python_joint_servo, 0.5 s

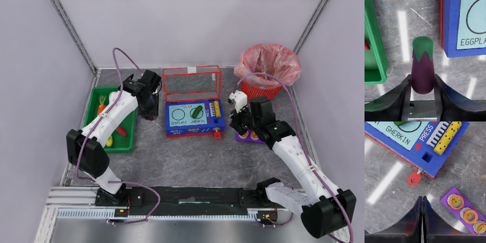R joints 20 60 51 -33 -15 -12, 262 -170 187, 59 49 -64, 63 -78 -1, 0. L joints -25 94 88 -65 -8 -24, 304 167 174, 34 -1 -94, -1 -100 1, 29. Camera -159 7 949, 49 3 -87, 1 -100 -3
right.servo_j([0.349, 1.043, 0.895, -0.570, -0.257, -0.213])
right.gripper.move(0.000)
left.servo_j([-0.438, 1.642, 1.534, -1.142, -0.146, -0.425])
left.gripper.move(0.029)

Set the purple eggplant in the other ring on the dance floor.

left.servo_j([-0.550, 1.880, 1.866, -1.216, -0.114, -0.284])
left.gripper.move(0.015)
